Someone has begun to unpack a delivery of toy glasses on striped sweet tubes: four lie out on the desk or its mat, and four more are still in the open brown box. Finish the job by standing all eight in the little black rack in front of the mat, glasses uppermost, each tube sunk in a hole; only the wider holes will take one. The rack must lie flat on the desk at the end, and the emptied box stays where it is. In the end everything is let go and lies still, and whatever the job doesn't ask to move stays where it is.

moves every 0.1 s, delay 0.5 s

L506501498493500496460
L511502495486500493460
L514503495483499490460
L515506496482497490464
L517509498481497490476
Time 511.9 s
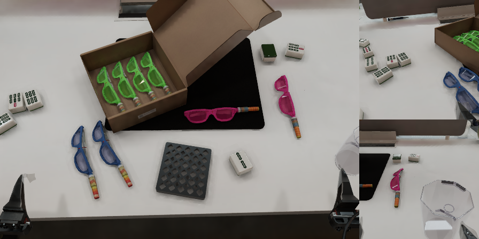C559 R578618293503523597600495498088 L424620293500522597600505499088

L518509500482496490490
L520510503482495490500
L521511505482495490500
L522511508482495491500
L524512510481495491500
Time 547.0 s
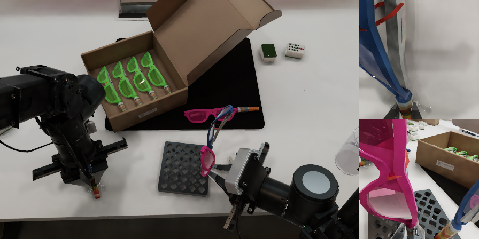C559 R513637305415521548546486588009 L457649300508596474591503540010

R502511495493500498492
R501511494494500498492
R502511494494500498492
R502511496495500498492
R502511496495500498492
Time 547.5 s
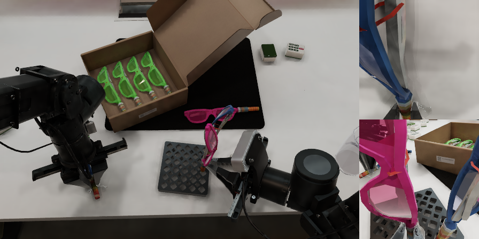C559 R514637307413523543545505589009 L457649299508596474591503540010

R502511495495500498492
R502511495495500498492
R502511495495500498492
R501507497496500498492
R501503498498500499492
R501501498501500498492
R501500498504500498492
R500500496510500495492
R500499494515500493492
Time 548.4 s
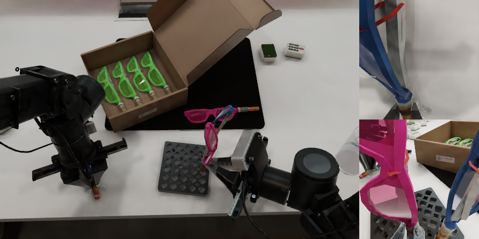C559 R514637307413524542545506589009 L457649299508596474591503540010

R499499493518499492492
R498498493519499492492
R498498494519499492492
R498497494520499492492
R499497496514499495492
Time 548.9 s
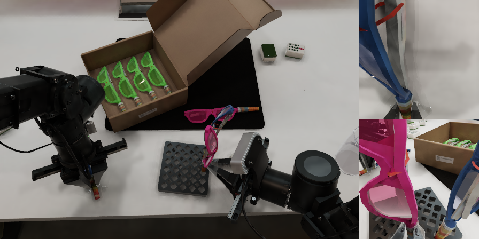C559 R514637307414524545546500589009 L457649299508596474591503540010

R499496499508499498493
R499496500503499500493
R499496500
R499496500
R499496500
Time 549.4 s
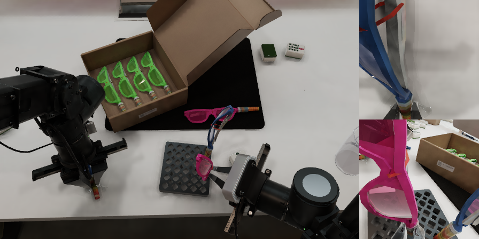C559 R513637303416522550543471585009 L457649299508596474591503540010

R499496500
R499496500
R499496500
R499496500
R499497499
R499497499
R499497500
R499498499
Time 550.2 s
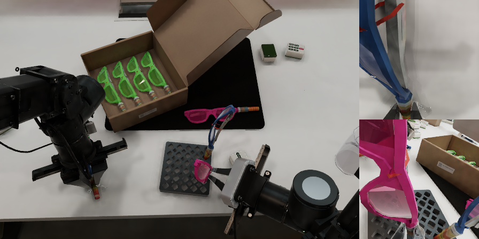C559 R513637303416522550543468585009 L457649299508596474591503540010

hold
hold
hold
hold
R500501500
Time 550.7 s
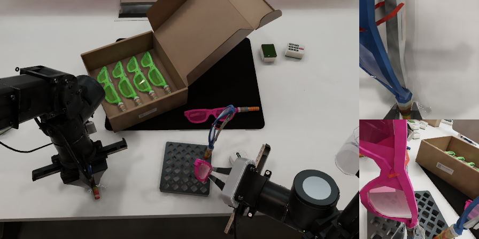C559 R513637303416521550543468585009 L457649299508596474591503540010

R501503500
R501504500
R501505500
R501504499
R501503497
R500502497
R500502497
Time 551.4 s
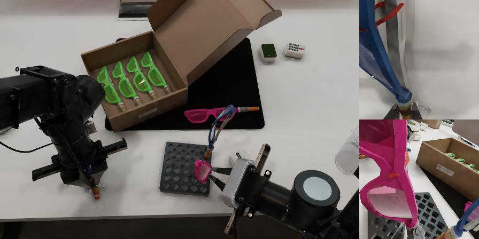C559 R513637303416520550542468585009 L457649299508596474591503540010

R500502497
R500503497
R500502498
R500502498
R499503498
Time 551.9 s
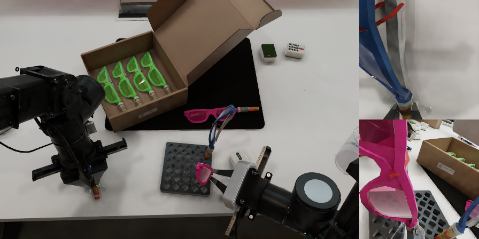C559 R514637302416520550542467584009 L457649299508596474591503540010

R500504499498501501493
R501506500494501501493
R501506502492501502493
R501506504487500503493
R502505505484499505493
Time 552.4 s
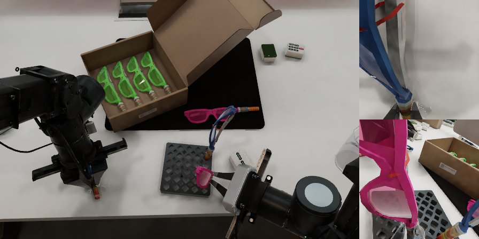C559 R514638301416520550542467584009 L457649299508596474591503540010

R502505505481499506493
R502505504480500506493
R501504503484500505493
R502505503484500506493
R502504504483499506493
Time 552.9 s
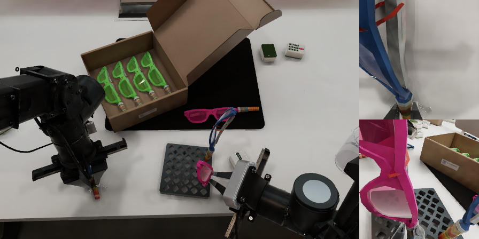C559 R513639302415522548543476587009 L457649299508596474591503540010

R501503503487499504493
R500503500492500502493
R500503499497500501493
R500502499
hold
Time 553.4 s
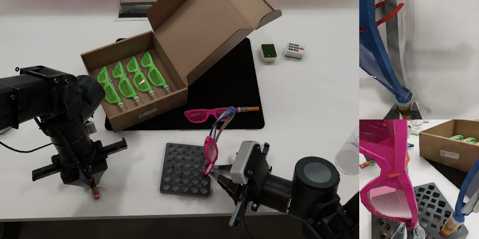C559 R514640305413525542544501590009 L457649299508596474591503540010

hold
hold
R500501499499500500521 L503496501506504498491
R500500500499500500521 L505492503512508496491
R501500499499500500516 L508489505517511494491
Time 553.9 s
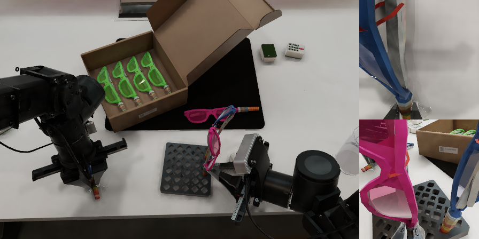C559 R515640306412526540544509589009 L457649299508596474591503540010

R502500499 L510488508519512493491
R507498496 L511489508519513493491
R512496494 L511489509520513494491
R522493498505503495500 L512488509520512494491
R530491503510506490500 L513487510520512493491
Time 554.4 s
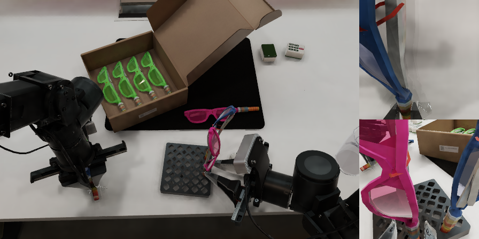C559 R515640305412526540544510589027 L458648299509598482594498535010

R530491512510507486500 L514487510520512493491
R528493519508507484500 L514488510520512493491
R523494527505507482493 L515488511519511493491
R520496531503506481493 L515488511518511493491
R515498525501505485500 L512489510514508495491
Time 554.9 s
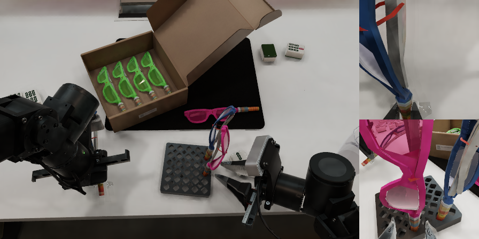C559 R521638304414527543546507589028 L462643299517598507597482514010

R512499525500504484500 L513489509514508495491
R511496530499504482500 L514489509516509494491
R510494528499504484500 L513490509514508495491
R509497526497503483500 L515488510516509494491
R508498529496502480500 L518487509518511493491
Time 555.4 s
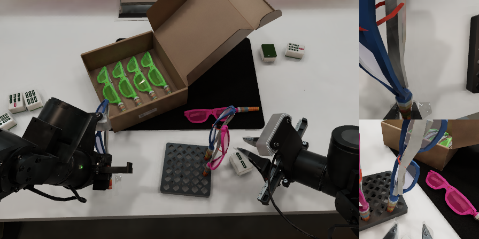C559 R531632315426539554553485583022 L466639301528592528596473492010

R508498531496502477500 L520486510520513492491
R508501526495501475500 L521484511521513492491
R507504520494500475500 L522484511522513492491
R508505516494499476500 L522484510522514492491
R508507511494498476500 L523485510522514492491
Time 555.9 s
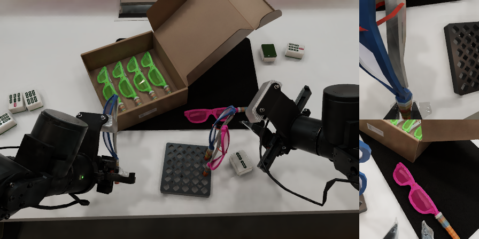C559 R534628329440556558552473581022 L470637302537583541593471476010

R507508508494496476500 L523485510521514492491
R506509504495495476500 L523486510521514493491
R507511501495494476500 L523486509522515493491
R507512498495493476500 L523488508522515493491
R507512497495492477500 L523488508522515493491
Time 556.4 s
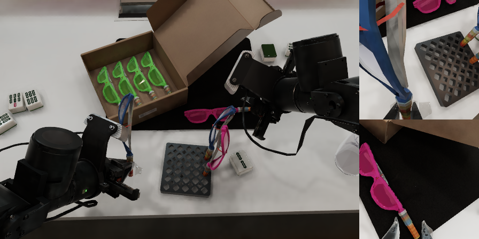C559 R536627342463576554540460583022 L477635304552566554583474451010

R507512494495491477500 L522489508522515494491
R507512493495491478500 L522489507522516494491
R506511492495490479500 L522492507521516495491
R506510492495490480500 L522493507521516495491
R505505495497493486500 L523495508522516496491
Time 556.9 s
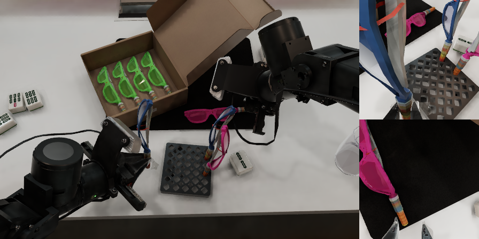C559 R536631344488588546517456588022 L485634307568547556569484429010

R505501497499497493500 L521496507520516497491
R504498499500499497500 L515495504516512498491
R503498500 L512495503513509498491
R503498500 L511497503511508498491
R503498500 L510498503509508499491
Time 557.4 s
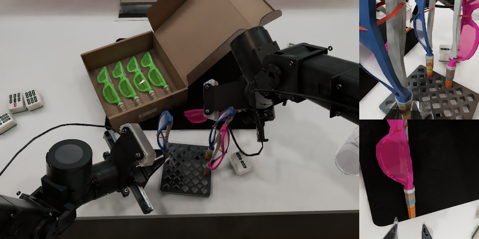C559 R537637341507591540491461591022 L494637310582530549550502414010

R503498500 L509497503509507499491
R502498499 L508498503508506499491
L508499502507506499491
L508498502507506499491
L506497501506505499491
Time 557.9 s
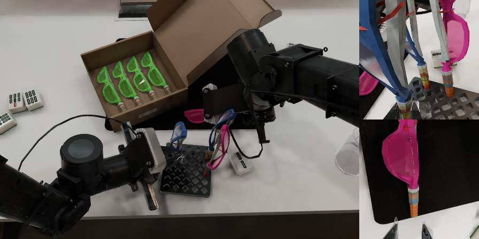C559 R538637341510591540488461591022 L499639312589523540537517409010

L503496501505503498491
L502495500504502498491
L502494501503501498491
L502493501503501498491
L502494501503501498491
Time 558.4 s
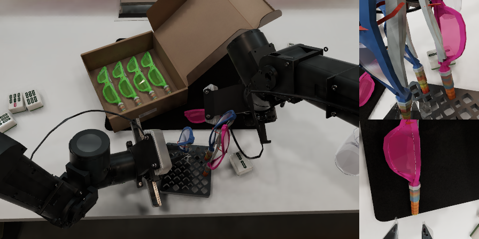C559 R538637341511591540487462592022 L502641313591521535530524407010

L501495500
L501497500
hold
hold
hold
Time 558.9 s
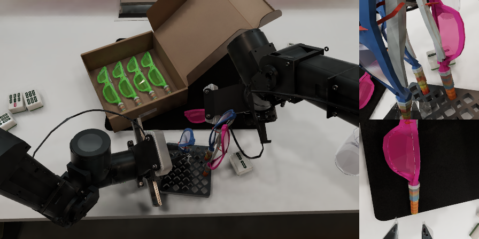C559 R538637341511591540487462591022 L503640313592520534529526408010

L501503499
L502507498
L502509499
L503508499
L502505499
L500502498
L499500497
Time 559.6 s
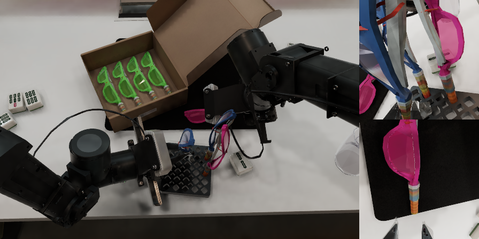C559 R538637341511591540487461591022 L503640313592518534528527408010

L498501497
L499501497
L499500497
L499500496
L499500496
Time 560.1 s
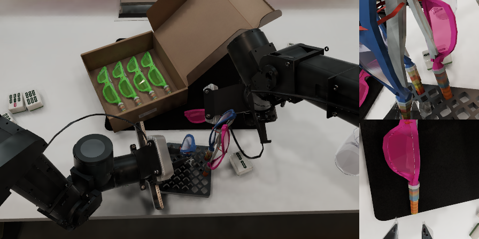C559 R538637341511591540487461591022 L504643312593518533528527408010

L499502500497499501491
L500503503494499501491
L500504505487499502491
L500503506482499503491
L500504507480499503491
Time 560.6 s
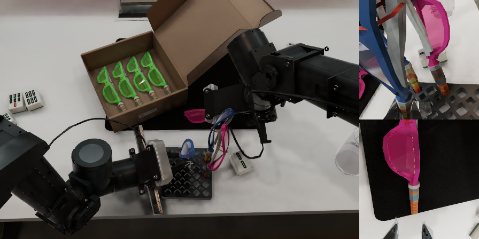C559 R538637341511591540487461591022 L503643310592519533528527408010

L500505507480499503491
L499505504485499502491
L499503503490499503491
L500502505492499504491
L501500504494500504491
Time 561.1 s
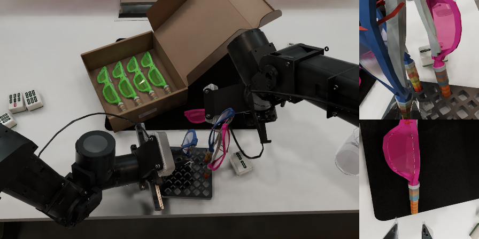C559 R538637341511591540487461591022 L504644312592525531528514405010

L500500502496500503491
hold
hold
hold
hold
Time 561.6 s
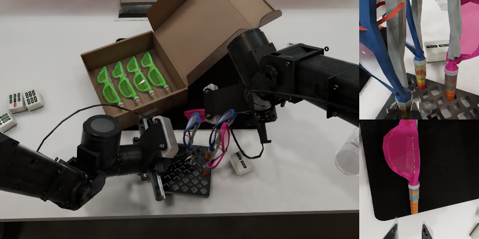C559 R538637341511591540487461591022 L504645314591533526528498404010

hold
hold
hold
R497507504499501500500 L499500500500500500519
R494513507 L500500500501500500519
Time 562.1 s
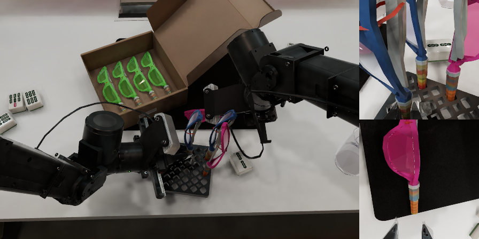C559 R538637341511591540487461591022 L504645315590536525528496404010

R494518507498501499500 L499499500500500500515
R494519506 L498499499
R495516506498501500500 L492498497
R497514506 L487498495
R498512504 L483494495496494502500
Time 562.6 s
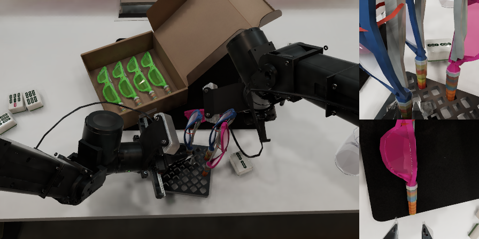C559 R538638342511591540487461591022 L504645315590536525529496404019

R499511504 L482491495491488504500
R498509503 L482490500488483505500
R498508502 L481492503486482506500
R499506502499501501479 L482494506485482507494
R499506502499501501479 L482494508485482508494
